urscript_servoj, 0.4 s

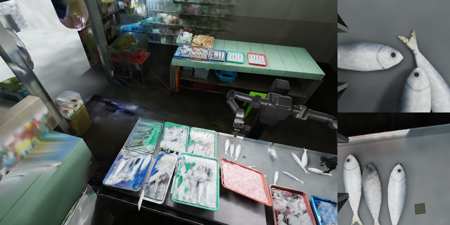R joints 14 -96 -6 -132 -17 41 66, 336 -350 186, 0 10 -99, 100 -1 0, 72. L joints 55 106 16 -70 26 -15 -53, 363 570 74, 2 -15 -99, -99 -11 -1, 72. Camera 1717 -632 1717, -66 -26 -71, -37 93 0
servoj([0.2434, -1.6757, -0.1080, -2.3067, -0.2957, 0.7167, 1.1495]) # right
rq_move(82) # right
servoj([0.9636, 1.8453, 0.2711, -1.2288, 0.4592, -0.2699, -0.9165]) # left
rq_move(82) # left

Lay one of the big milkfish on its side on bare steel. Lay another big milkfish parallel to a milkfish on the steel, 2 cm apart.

servoj([0.9956, -2.0302, -0.8708, -2.1268, -1.2834, 1.1908, 0.3404]) # right
rq_move(84) # right
servoj([0.9943, 1.8584, 0.2781, -1.2243, 0.4650, -0.2677, -0.9051]) # left
rq_move(83) # left
